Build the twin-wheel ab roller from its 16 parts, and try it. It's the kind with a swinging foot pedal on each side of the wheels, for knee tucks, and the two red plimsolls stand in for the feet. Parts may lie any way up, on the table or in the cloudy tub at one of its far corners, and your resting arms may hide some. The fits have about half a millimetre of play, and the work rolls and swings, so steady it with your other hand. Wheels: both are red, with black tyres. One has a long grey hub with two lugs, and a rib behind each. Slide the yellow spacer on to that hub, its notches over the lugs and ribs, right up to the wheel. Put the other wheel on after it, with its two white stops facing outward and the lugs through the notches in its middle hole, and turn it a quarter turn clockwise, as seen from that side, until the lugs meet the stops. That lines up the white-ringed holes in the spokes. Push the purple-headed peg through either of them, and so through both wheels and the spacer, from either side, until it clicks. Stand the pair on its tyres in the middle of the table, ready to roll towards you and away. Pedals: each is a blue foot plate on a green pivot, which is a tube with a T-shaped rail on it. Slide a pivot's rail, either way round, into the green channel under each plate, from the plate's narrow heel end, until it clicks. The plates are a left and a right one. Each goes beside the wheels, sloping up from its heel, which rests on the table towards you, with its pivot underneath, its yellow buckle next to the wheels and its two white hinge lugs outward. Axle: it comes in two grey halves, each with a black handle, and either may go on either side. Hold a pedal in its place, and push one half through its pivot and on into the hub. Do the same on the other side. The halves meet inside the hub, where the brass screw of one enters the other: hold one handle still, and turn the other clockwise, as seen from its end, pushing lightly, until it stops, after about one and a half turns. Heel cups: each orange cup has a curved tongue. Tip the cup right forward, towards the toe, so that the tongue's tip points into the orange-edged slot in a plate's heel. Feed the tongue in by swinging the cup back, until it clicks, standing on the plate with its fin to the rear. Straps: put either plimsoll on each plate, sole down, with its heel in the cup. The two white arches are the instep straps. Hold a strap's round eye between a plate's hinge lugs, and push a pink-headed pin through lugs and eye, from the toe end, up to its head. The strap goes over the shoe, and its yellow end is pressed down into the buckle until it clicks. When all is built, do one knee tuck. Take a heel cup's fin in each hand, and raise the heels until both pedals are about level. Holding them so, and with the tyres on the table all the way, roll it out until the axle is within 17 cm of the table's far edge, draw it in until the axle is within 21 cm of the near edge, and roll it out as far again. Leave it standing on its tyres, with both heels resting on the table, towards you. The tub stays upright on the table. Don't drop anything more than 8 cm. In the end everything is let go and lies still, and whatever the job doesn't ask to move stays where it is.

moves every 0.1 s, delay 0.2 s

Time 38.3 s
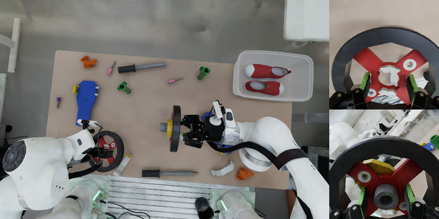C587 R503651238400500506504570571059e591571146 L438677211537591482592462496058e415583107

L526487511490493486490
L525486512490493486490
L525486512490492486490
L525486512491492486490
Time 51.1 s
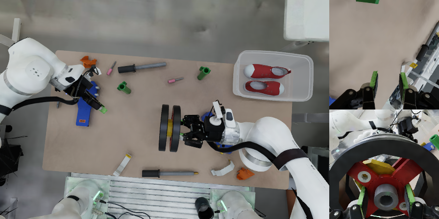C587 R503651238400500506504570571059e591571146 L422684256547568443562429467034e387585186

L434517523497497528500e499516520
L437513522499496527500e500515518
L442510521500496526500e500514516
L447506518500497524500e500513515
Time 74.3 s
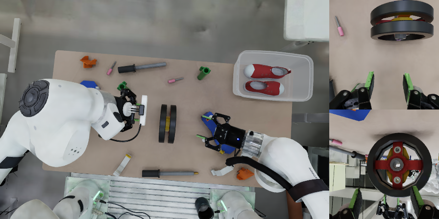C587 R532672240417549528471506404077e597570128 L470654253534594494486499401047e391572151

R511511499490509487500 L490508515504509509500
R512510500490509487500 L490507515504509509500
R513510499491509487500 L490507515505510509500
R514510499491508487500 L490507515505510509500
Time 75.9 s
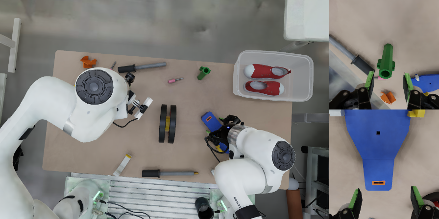C587 R552687240482597515429498429077e587570127 L454665274487598513439502421047e402575162

R503504500497503496500 L497502506501503503500
R504504501496504495500 L496504507502504504500
R504503501496504495500 L497504507502504503500
R505503501496503495500 L497504506502504503500
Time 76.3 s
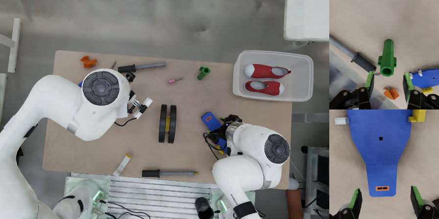C587 R554688240488599511426499432077e587570130 L452666276483597515435501424047e403575163

R502502501498502496500 L498503504500502502500
R500501501 L499502502
hold
hold
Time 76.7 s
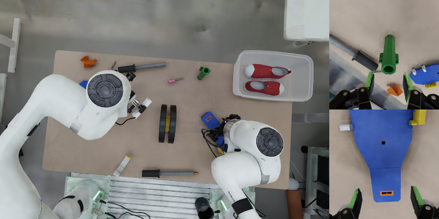C587 R555689240494600508424500435077e586570132 L451667278481597517433500426047e404575164

hold
hold
hold
hold
hold
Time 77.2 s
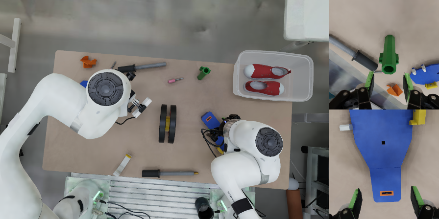C587 R555689240494600507424500435077e586570133 L451667278481597517433500426047e404576164

hold
R499510501 L498509502
R499520502 L496517503
R499524503 L497520504
R499519503 L498516503
R499513502 L498511502
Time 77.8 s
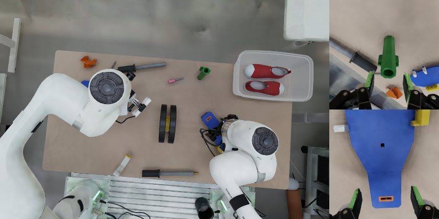C587 R555696240494600507424500435077e586570136 L450672279481597517433499426047e405576165

R499513501 L497512502
R500509502500500500460 L498508502501501500460
R500503502500500500460 L499502501501501500460
R500499501500500500460 L499498500501500500460
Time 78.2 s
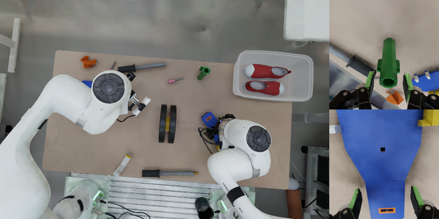C587 R555701241493600507424500435073e587571140 L450677279481597517432500426044e406577167

R500499500500500500460 L499499499500500500466
R500500499500500500460 L499500499500500500471
R500500499500500500460 L499500500500500500471
R500500499500500500460 L500499500501500500471
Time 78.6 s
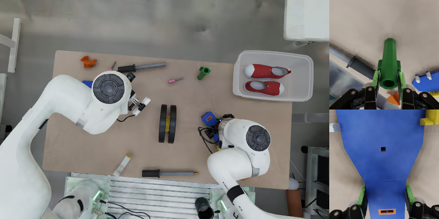C587 R555700241493599508424500435059e587571141 L450677280481597517432500426029e406577167

hold
hold
hold
hold
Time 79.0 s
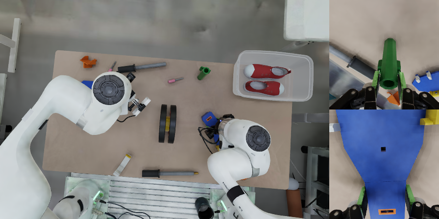C587 R555700241493599508424500435059e587571141 L450676279481597518432500426029e405577166

R500493500 L500491500
R500486500 L500483500
R500471501 L499474499
R500463501 L500472499
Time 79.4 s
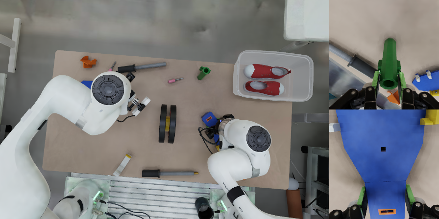C587 R555698241493599508424500435059e587570138 L449673280481597518432501426029e405576166

R500459500 L500470500
R500460499e491501476 L501467500
R500478500e492501487 L501480499
R501494500 L501495498
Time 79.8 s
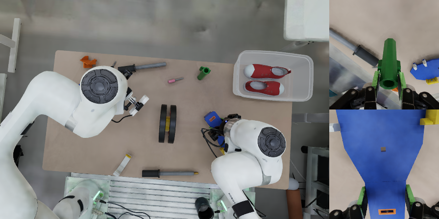C587 R555682241493599508424500435059e585570130 L449660280481596518432501426029e403575163

R501505501 L501505499
R500501503 L501502501
R500498502
R501499502
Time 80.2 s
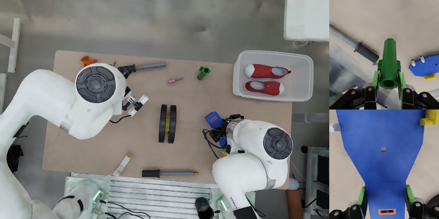C587 R555681240493599508424500435059e584570127 L449659279481596518432500426029e402575163

hold
hold
hold
hold
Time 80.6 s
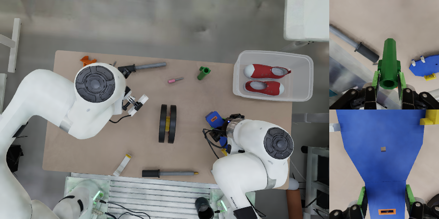C587 R555680241493599508424500435059e584570127 L449659279481597518432501426029e402575163

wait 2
R500500500501483498490 L500500500503480496490
R500500500502467497490 L500500500507460492490
R500500500502463498490 L501500500509455493490
R500500500502462498490 L501500500509455493490
R499500500502462498490 L501500500509454492490
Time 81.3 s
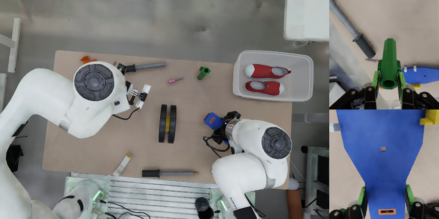C587 R555680241494600508456504410059e585570128 L449659279482597517475512404029e403575163

R499500500502463498490 L499499500509455492490
R501500500502463497490 L499499500509455493490
R501500500503462497490 L500500500509455493490
R494493501507475502490 L501500501509455493490
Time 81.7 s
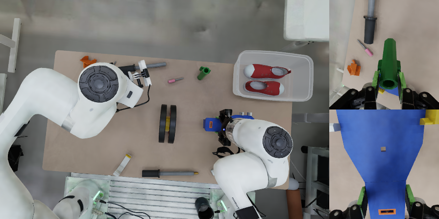C587 R555680241494600507513508401059e587570128 L449659279482597517545523414029e403575164

R489486502510488508490 L500500500509455492490
R487483499511490509490 L499499500509455492490
R487484499511490509490 L499500500509455492490
R487485502511490509490 L500500500509455493490
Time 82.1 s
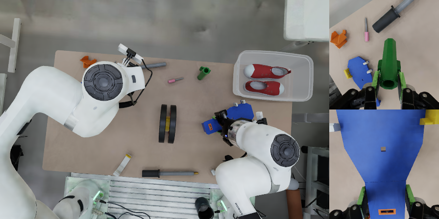C587 R551675242485597517539521411059e588570123 L449659279482597517592523468029e404576164

R487486501512490509490 L501500500509455492490
R487485500511490509490 L513494494502470492490
R488485499511491508490 L525488487496484491490
R493490500507494505490 L521489490496492494490
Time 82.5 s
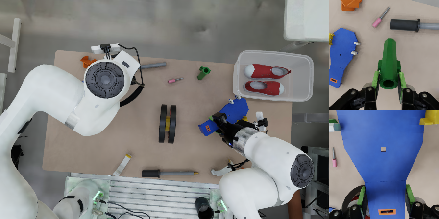C587 R545669242469591528548541422059e592571117 L451659278483597516595512528029e405576165

R492491500507494506490 L519490491496492494490
R489488501509492507490 L524490488495488491490
R493489501507494506490 L519489490496492493490
R493490499507494506490 L519490490497492494490
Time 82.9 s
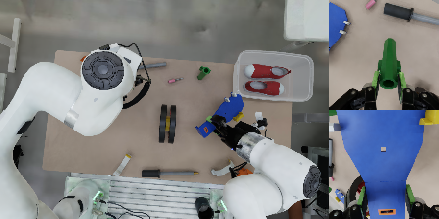C587 R541664243458584534552554433059e596571114 L462654273494600507591502542029e406577166

R490487501509492507490 L524490488495488491490
R492490501507494506490 L520490490496492493490
R493491500507494505490 L519490491496492494490
R490487501509492507490 L525490488495488491490
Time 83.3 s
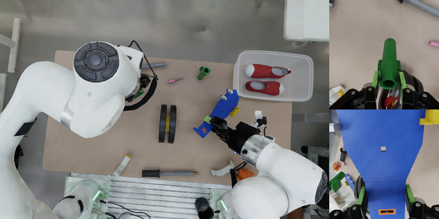C587 R538659243448576538553564444059e601571113 L470649269504600502585496553029e407577166

R492489500507494506490 L520490490497492493490
R493490500507494506490e506501499 L518490490497491494490
R490487501510492507490e507501500 L523488487495488492490
R492488501508494506490 L520490489496492493490
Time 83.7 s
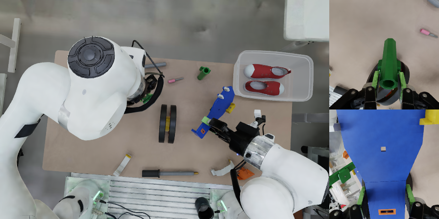C587 R534655243438568539553573456059e605572114 L479645265515599498575490566029e407577166

R494490501507495505490 L519490490497491493490
R489487500509492507490 L523488487495488491490
R492488500507494507490 L518490489497492493490
R495490501506494506490 L518491490497492494490
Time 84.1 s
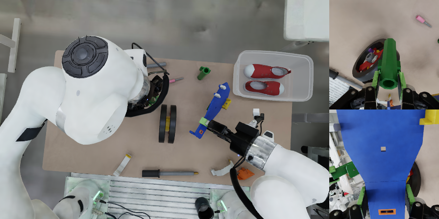C587 R530650244428557540549582472059e607572115 L490640260528596494562486577029e407576165

R489488500509492506490 L525489489495488491490
R491489502507494506490 L520491489497491493490
R495492502506496505490 L516492490497492494490
R492490500507494505490 L517491490496491493490
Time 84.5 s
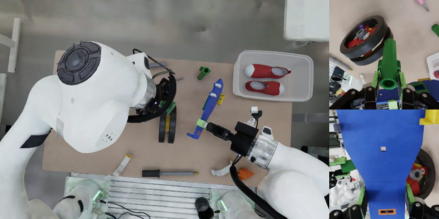C587 R527645244420546538544589485059e610572116 L499636256539592493551485585029e406576163

R492488501507494506490 L520490489497492493490
R497496502504497503490 L510496494499495497490
R496497501503498502490 L507497495499495497490
R495495500503497503490 L508496496498495496490
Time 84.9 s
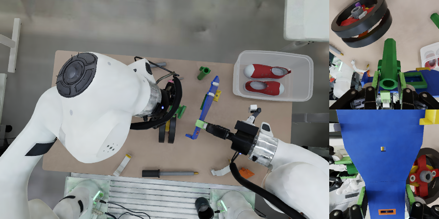C587 R524642244414538535539592495059e611572118 L506632253547588494541485590029e405575161

R496494501503497504490 L509495494498495496490
R498497502503498503490 L507496495499496497490
R497497500503498502490 L505497496499497498490
R497496500502498502490 L505498496499497498490
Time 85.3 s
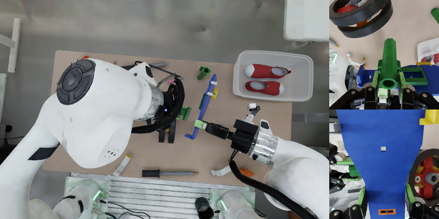C587 R523640244412534533536593501059e611572120 L509630252551586495534485593029e404574160

R498497501502499502490 L505498497499497498490
R498498501502499501490 L506497497499497498490
R498498500502499501490 L504498496499497498490
R499498500 L501499498
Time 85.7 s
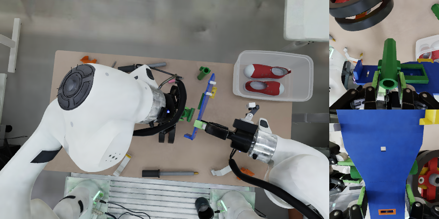C587 R522639244410531531534594504059e611571120 L512629250554584495530486594029e404574159

hold
hold
hold
hold
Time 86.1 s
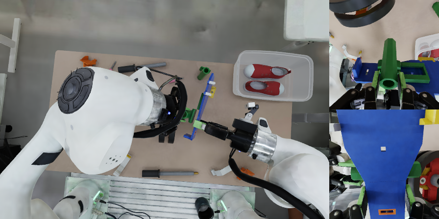C587 R521638244410530531534594505059e611571121 L512629250555583496529486595029e404574159

hold
hold
hold
hold
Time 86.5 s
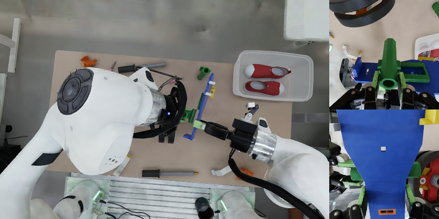C587 R521638244410530531533594505059e611571121 L512629250555583496528486595029e404574158

L502499499
L505498498
L506498498
L506498499
L507498500
L506499501
L505499504
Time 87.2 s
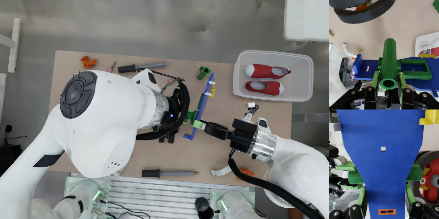C587 R521638244410530531533594505059e611571121 L514628249555583496528486595029e404574159

L503499507
L503499507
L503499507
L503499508
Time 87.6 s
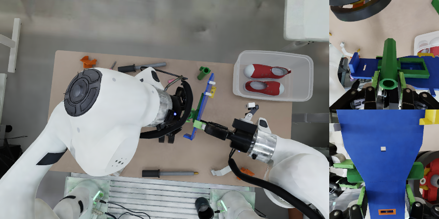C587 R521638244410530531533594506059e611571121 L516628250555584496528486595029e406575160

L503498508
L502499508500500499490
L502499508
L503499508
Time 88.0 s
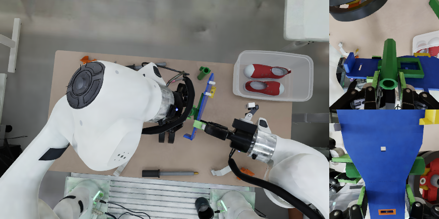C587 R521638244410530531533594505059e611571121 L516627253555583496528486595029e407575162

L503499508
L503498508
L503498507501500500490
L503499508
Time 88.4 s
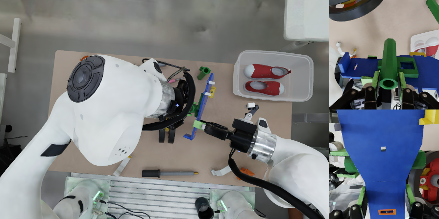C587 R521638244410530531533594505059e611571121 L517627255555583497528485595029e408576163

L503499508
L503499509
L502499509
L502499508
